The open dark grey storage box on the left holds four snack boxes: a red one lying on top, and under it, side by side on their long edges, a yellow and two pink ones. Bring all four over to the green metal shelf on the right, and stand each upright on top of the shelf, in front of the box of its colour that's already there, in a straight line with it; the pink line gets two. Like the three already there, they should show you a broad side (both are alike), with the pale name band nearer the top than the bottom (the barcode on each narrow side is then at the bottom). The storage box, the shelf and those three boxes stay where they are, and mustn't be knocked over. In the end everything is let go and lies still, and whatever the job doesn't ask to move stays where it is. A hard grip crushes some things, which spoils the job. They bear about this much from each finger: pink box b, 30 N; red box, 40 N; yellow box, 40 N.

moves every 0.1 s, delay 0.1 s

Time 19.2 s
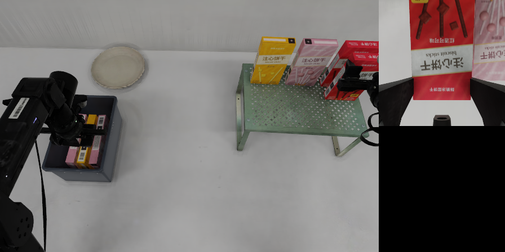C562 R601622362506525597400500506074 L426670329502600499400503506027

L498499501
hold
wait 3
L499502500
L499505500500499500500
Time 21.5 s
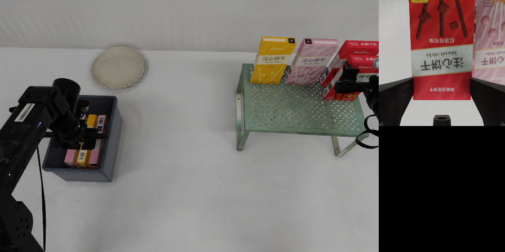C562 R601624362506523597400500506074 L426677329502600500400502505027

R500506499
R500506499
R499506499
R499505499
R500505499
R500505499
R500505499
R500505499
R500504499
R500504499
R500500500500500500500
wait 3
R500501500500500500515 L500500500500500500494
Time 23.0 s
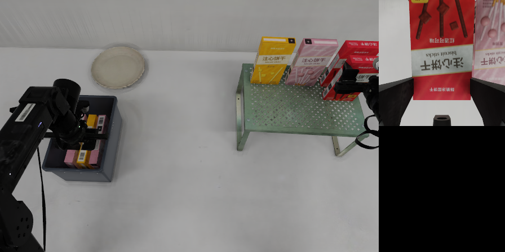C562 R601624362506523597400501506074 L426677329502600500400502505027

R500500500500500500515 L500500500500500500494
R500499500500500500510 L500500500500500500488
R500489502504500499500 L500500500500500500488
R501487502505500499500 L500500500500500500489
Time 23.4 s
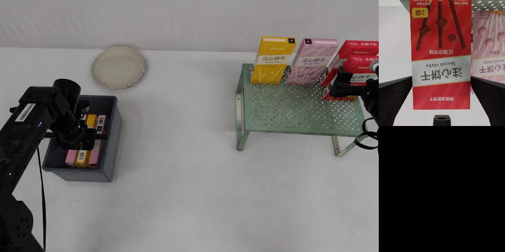C562 R601628362505527596400499506088 L425677329501600500400501505018

R500489502504500499500 L500500500500500500493
R500493501 L500500500500500500494
R500496500 L500500500500500500494
L500500500500500500504
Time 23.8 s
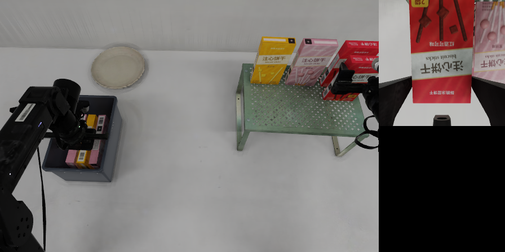C562 R601625362505524597400500506088 L426677329501600500400501505015

R499497489 L500490500
R498497478 L500480500
R494495463500499500500 L500465500501500500500
R491496455499497500500 L500457499502500500500
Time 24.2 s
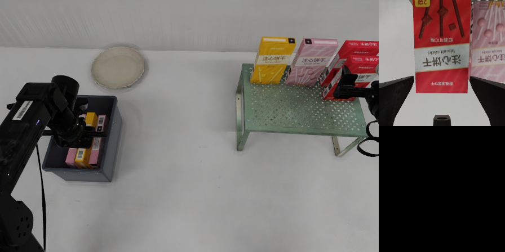C562 R601623356506522597400500506088 L426673329501600500400501505016

R473494453499491500500 L500448497508500500500
R457494454500485500500 L500441495513500500500
R442495459501478500500 L502435494520501500500
R437495464502475500500 L503437493523501500500
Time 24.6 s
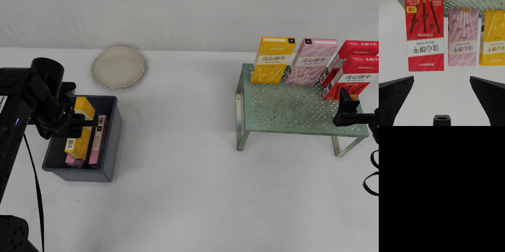C562 R587618336490520598400500490088 L426650328502599516400501505016

R434495466502474500500 L513451489526503499500
R434494466502474499500 L521464487529504498500
R435494466502474499500 L528477485530506498500
R435494465502474499500 L530482486532506498500
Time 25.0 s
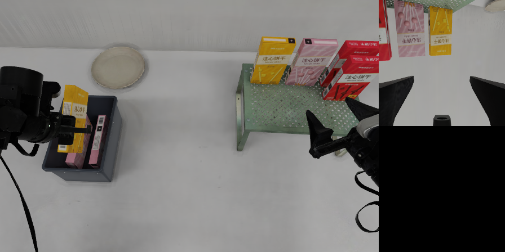C562 R564615325462515591408501462088 L431638322504590542400500510016

R435494464502474499500 L531483486533506498500
R436494464503475499500 L530481487533506497500
R436494465503475500500 L529479487533505496500
R437493465503475500500 L529478486533505496500
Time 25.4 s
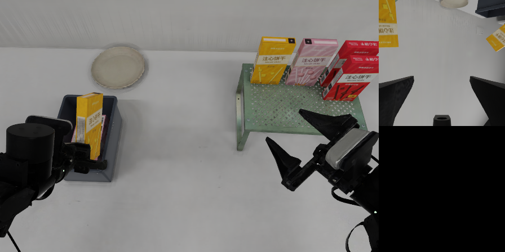C562 R536610309431511571429504430088 L444635312513565574402496521016

R438492464503475499500 L529478485533505496500
R438489464504476499500 L528477484533504496500
R437491468504478499500 L527475483533504495500
R437492472504480499500 L526474481533504495500
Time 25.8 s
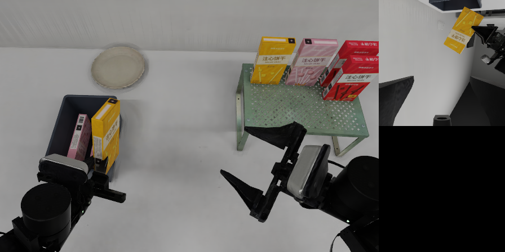C562 R511606295411509544457507410088 L456632304523534591405490528016

R437495484504486500500 L523474482531503495500
R438497494504490500500 L520475482528503494500
R447500505503496500500 L514477485522502494500
R456500510 L510479488518501495500
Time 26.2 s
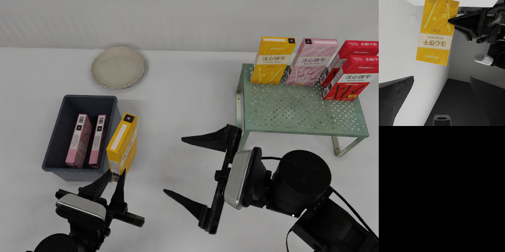C562 R486606291405508529472510405088 L466629297530503595406483530016

R469500510 L507482491514501495500
R477501508 L506485492511501496500
R489500505 L503487494507501497500
R496500502 L499490497504500497500
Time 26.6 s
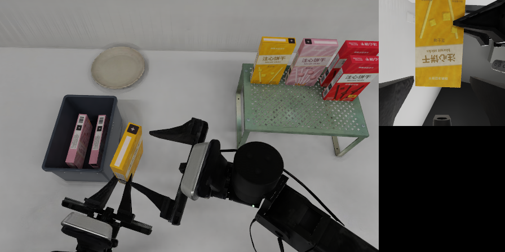C562 R477606294405508530471511405088 L469626294531491595406481529016

L497493499502499498500
L498494499
L499494499
L499494499
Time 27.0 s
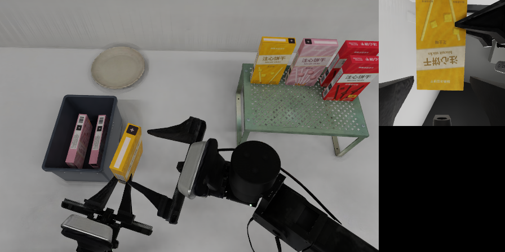C562 R477606294405508530471511405088 L469625294530490595406481528016

L499495499
L499496499
L499497500
hold
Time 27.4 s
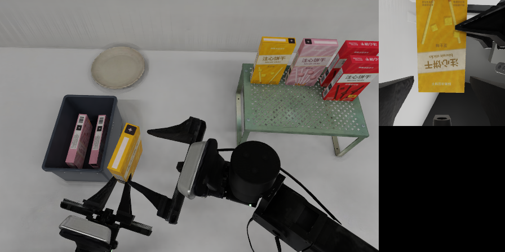C562 R477606294405508530471511405088 L469624294530489595406482528016

hold
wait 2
R498502501
R495502502
R495501502
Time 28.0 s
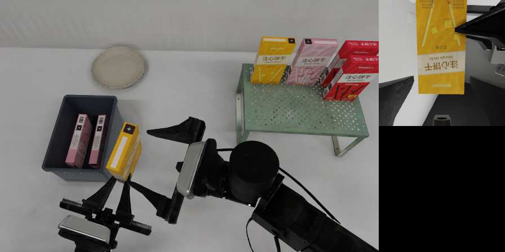C562 R476607294405508530471511405088 L468624294530488595406483528016

R495500502
R494499503
R495499502
R495499502
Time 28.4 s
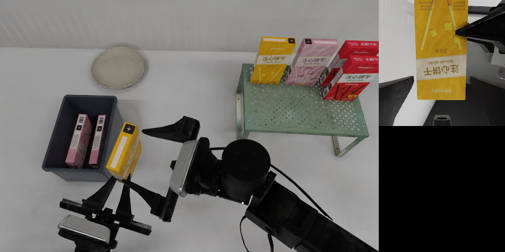C562 R474608295405509530471511405088 L468624294530489595406483528016

R494498502
R494498502
R494499502
R494499502
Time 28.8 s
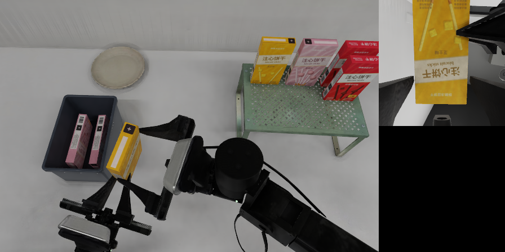C562 R472607296405509530471511405088 L469624294530489595406482528016

R495499502
R495499502500499501500
R494499503
R494499502
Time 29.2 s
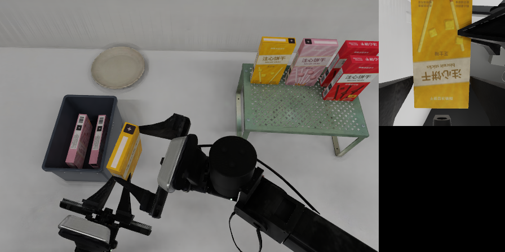C562 R470608297405508530471511405088 L469624294530489595406482528016

R497498500
R499498499
hold
hold
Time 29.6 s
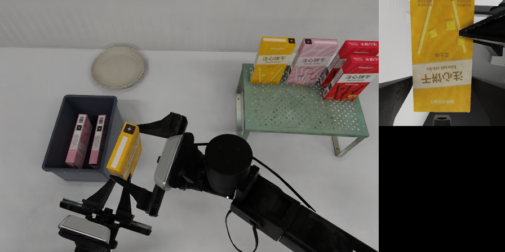C562 R469607297405508529472512405088 L469624294530489595406482528016

R500499499500500501494
R500499499500500501494
R500500500500500500488
R500500500500500500488
R500500500500500500488
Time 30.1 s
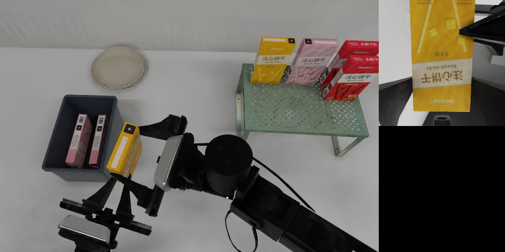C562 R469607297405508530471512405078 L469624294530489595406482528016

R500500500500500500489
R500500500500500500494
R500500500500500500494
R500500500500500500494
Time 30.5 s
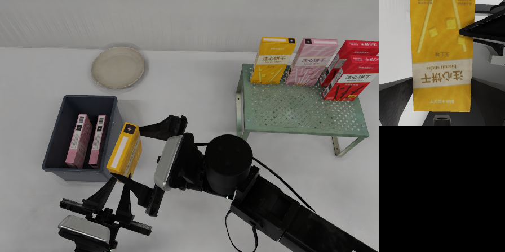C562 R469607297405508530471512405077 L469624294530489595406482528016

R500500500500500500504
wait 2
L500500500500500500518
L500500500500500500518
L500501500500500500511
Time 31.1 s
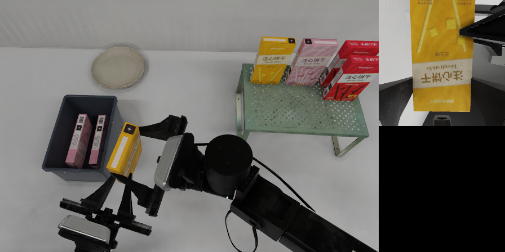C562 R469607297405508530471512405077 L469624294530488595406482528027

hold
hold
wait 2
R503498508 L497503490
R506497517 L493504480
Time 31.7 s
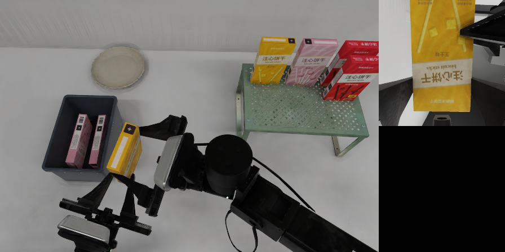C562 R469607298405508529472512405077 L468624293531488594406483529033

R514498528499503500500 L486507483495498501500
R520500532499505500500 L481510490491496502500
R533503531498513500500 L481514506487495504500
R543506528496520500500 L482516517484495504500
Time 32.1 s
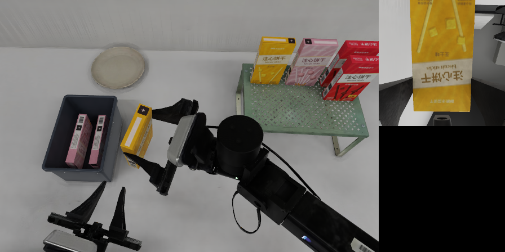C562 R475607308407508535466511406077 L463626289529495596405485528033

R551506528495526500500 L479521528478495505500
R555507529495528500500 L477525535472495505500
R556509529495529500500 L476528537469495504500
R555510528494529500500 L477528536468495503500
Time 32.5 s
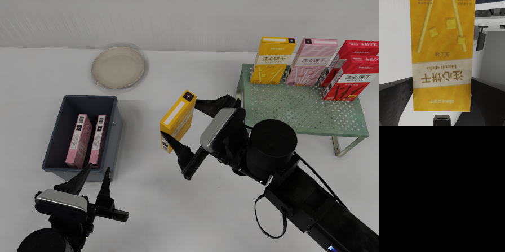C562 R494610318422511561439506421077 L453631301517522596403485521033

R555509527494529500500 L477526535468495503500
R556509527495529500500 L477524535469495503500
R556509527495529500500 L476523534469494503500
R556509526495529500500 L475522533470494504500
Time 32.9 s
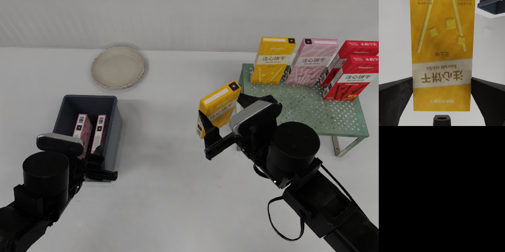C562 R516614330452517586413502451077 L442640318506563577402490516033

R557509526495529500500 L474522533470494505500
R558508527495529500500 L473522533469494505500
R555510533496526501500 L472524533469494505500
R551513538496524501500 L471525532469494505500
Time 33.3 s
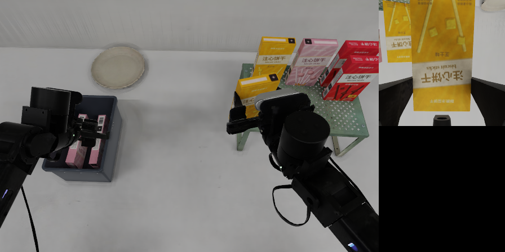C562 R537618341485523596401500485077 L431647334494588548401488510033

R539513541498518500500 L474534527470494504500
R529512541499513500500 L476541521470494504500
R518509537501508501500 L483543511475496503500
R512507533501505501500 L487542503480497503500
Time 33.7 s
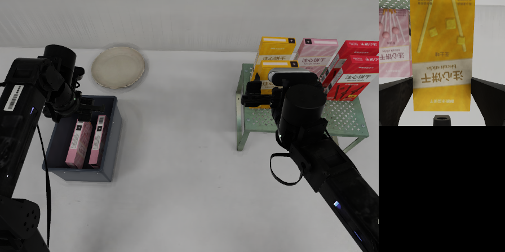C562 R549624357503527596400501503077 L423661345488598514401487506033

R506503526502503501500 L492531499486498502500
R503502520 L494524500490499502500
R501499511 L497513498494499501500
R501497505 L498507497497500501500
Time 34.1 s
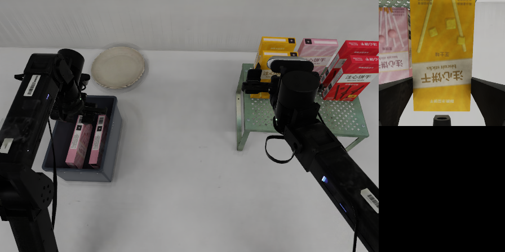C562 R550627364505526596400500505077 L421669346487599503401486506033

R502496502 L499503497
R502498501 L499503498
R502498501 L499502498
L499502498
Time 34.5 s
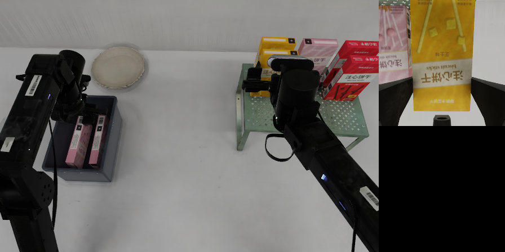C562 R551626365505526597400500505077 L421670346487599502401486506033

L499502498
L499502498
L500502499
hold
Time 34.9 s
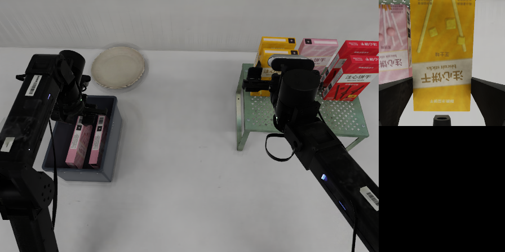C562 R551626365505525597400500505077 L420670345486599502401486506033

hold
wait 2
L499502500
L498505500500499501500
L498506501
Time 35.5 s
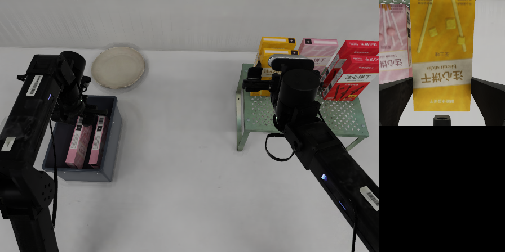C562 R551626365505525597400500505077 L420671345486599500401486506033

R501502500 L498505502
R502503501 L498507502
R502504501 L498506501
R501506500 L498505501
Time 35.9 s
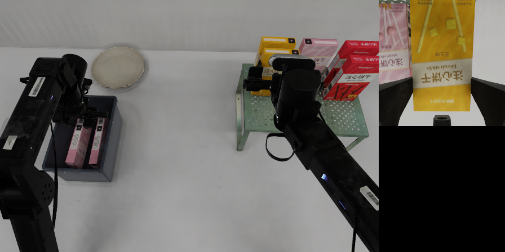C562 R552626365506525597400499506077 L420674345485599500401485506033

R500507500 L498505501
R500506500 L499504502
R499505500 L498504502
R499506500 L498505501
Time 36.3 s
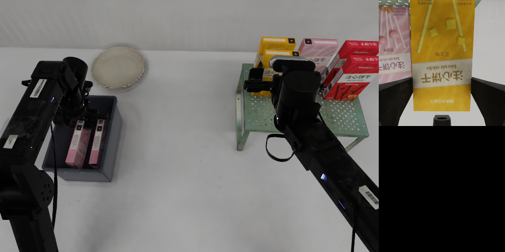C562 R552627365506525597400499506077 L419676345485599500401485506033

R498506500 L498505501
R498507499 L499501502
R498507499 L499499502
R499505499
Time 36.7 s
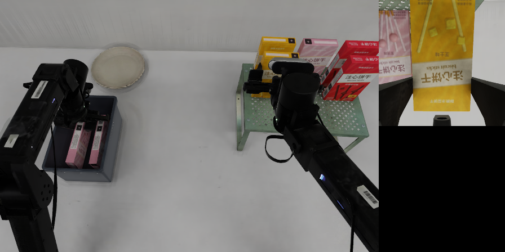C562 R552629365506524597400499506077 L419678345485599500401485506033

R499504499
R498504499
R499504499
R499504499
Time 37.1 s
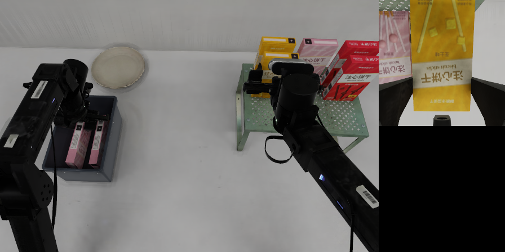C562 R552629365506524597400499506077 L419678345485599500401485505033

R499504499
R499503499
R499503499
R499503499
R499503499
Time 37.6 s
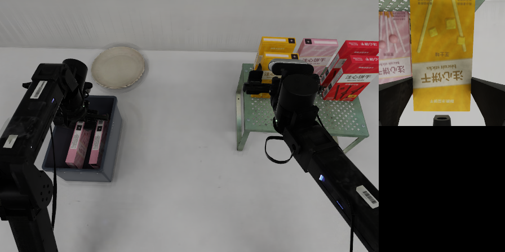C562 R552629365506524597400499506077 L419678346485599501401485505033

R499503500
R500502500
R500502500
R500502500
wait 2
R500501500499500499514 L500500500500500500494
R500502500499500499512 L500500499500500500494
R500500500500501500508 L500500500500500500488
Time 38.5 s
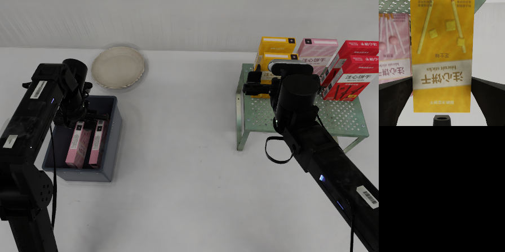C562 R552631365505527596400500505087 L419678345485599500401485505028

R501494501 L500500500500500500488
R501494501 L501500500500500500488
R501495501 L501500500500500500489
R501496501 L501500500500500500491
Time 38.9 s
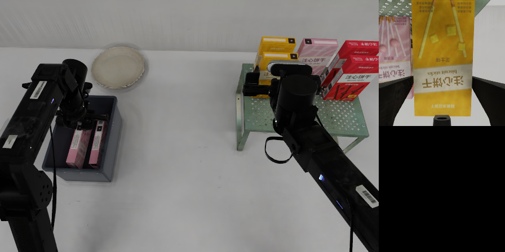C562 R552631365506526596400500506088 L419678345485599501401485505016

R500497500 L501500500500500500493
L501500500500500500494
L501500500500500500494
R499498493 L502489500501500500504
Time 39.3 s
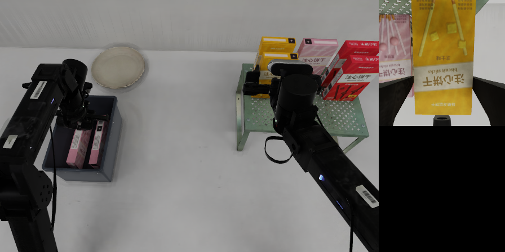C562 R552630365506526596400500506088 L419678345485599501401485505016

R498498487 L503478499503500499500
R498497479 L505463497506500499500
R498497475 L506454496507500499500
R496496469 L506442495512500500500
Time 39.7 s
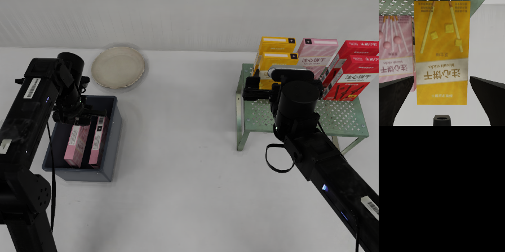C562 R551628358506525597400500506088 L420665346486599508401485505016

R493496465500500500500 L504437493516500499500
R488495462501499501500 L501432492520499499500
R484494460503499502500 L500431493522499499500
R478492461505499503500 L513443491516495491500
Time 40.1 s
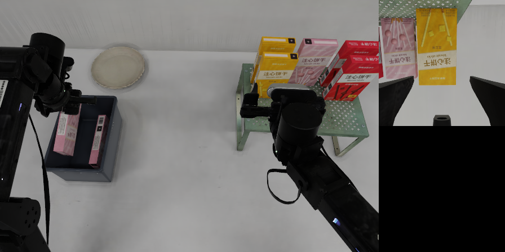C562 R546625344504522597400499504088 L422640343487594532401485502016

R475489463506500504500 L527453489511491483500
R473487465507500505500 L539475486503490476500
R473487465508500505500 L541490486499490473500
R473488465508500504500 L540495487496490471500
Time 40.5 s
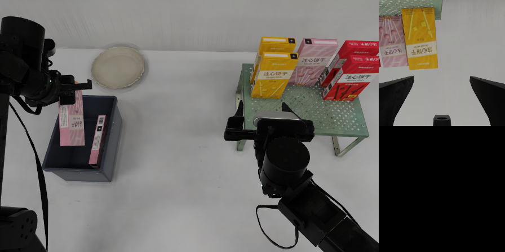C562 R536621331501514599400494502088 L431627339502592540401506492016

R473487466508500504500 L539492489496491471500
R474487466508500504500 L539492489494492471500
R474487465508499504500 L539492489492493471500
R474487465507499504500 L538492489490494471500
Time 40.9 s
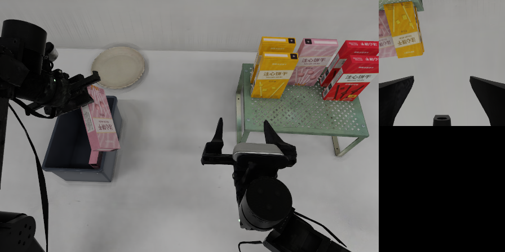C562 R523616318498504600401487498088 L446625334531588535411540479016

R474486465508500504500 L538491489488494471500
R475488468507500503500 L538490489485494471500
R476489469507500502500 L538489489483494471500
R480489473506500501500 L538490489478494471500
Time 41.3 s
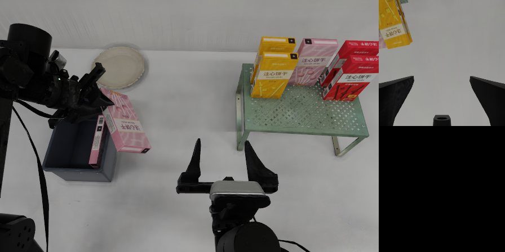C562 R512611305496494600402481495088 L459622330558578524431563463016

R482490476506500501500 L538491489475494471500
R482489484505500501500 L538490488468492473500
R480488491506499501500 L538489487462490474500
R486488508504499500500 L537489487468490475500
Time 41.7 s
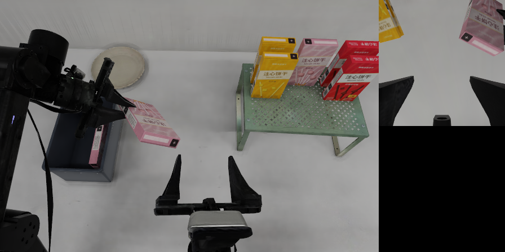C562 R504607297496486599403477493088 L472619326580560507458563435016

R491490522503499498500 L536488489477490475500
R493494526502499497500 L532485493487490478500
R492498523501498497500 L529483495491492480500
R494500518500498497500 L523486498493493484500
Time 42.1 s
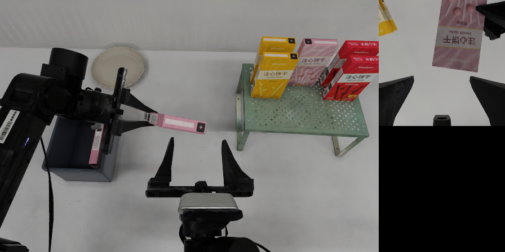C562 R501602305497482598403477493088 L486617321593535504486548413016

R495500514500498497500 L519488498494495486500
R495502507500498497500 L516489498496496489500
R496502503500498498500 L514489497497497490500
R497502501 L508491498498498493500
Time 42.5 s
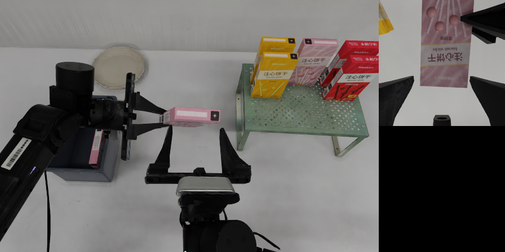C562 R501602308497482598403477493088 L491616320597524508497542409016

R496502501 L503493500500499496500
R497502500 L501496501
R497502500 L500497500
R498502500 L500497500
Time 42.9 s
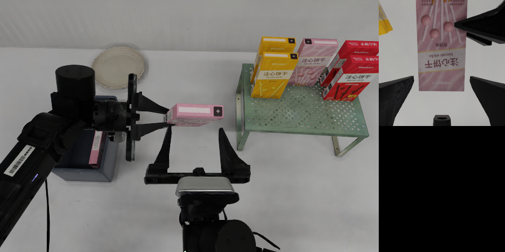C562 R500602308496482598403478492088 L493615320597520509500541409016

L500497500
L500498500
hold
hold
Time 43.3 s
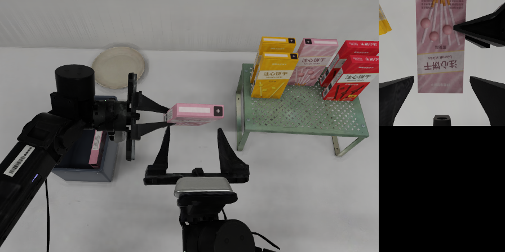C562 R500602308495482598403479491088 L493614320598520509500542409016

hold
hold
R501498503
R501497506499499501500
R501497505
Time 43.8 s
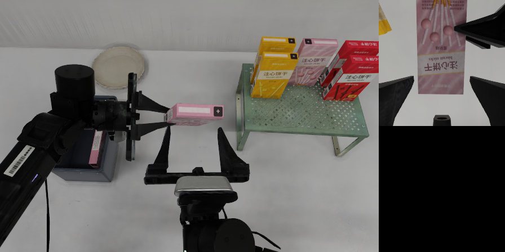C562 R500602309495483598403479491088 L493614320598520509500542409017

R500497505
R500497506
R500498506
R499499506
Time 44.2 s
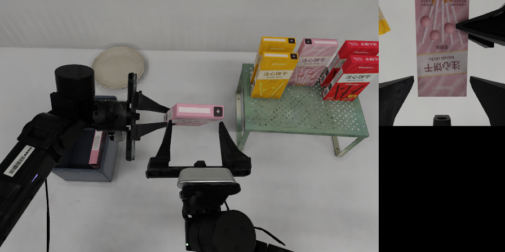C562 R501601311494483598403478490088 L493614320598520509500542409017

R498499507
R498499506
R498499506
R499498507
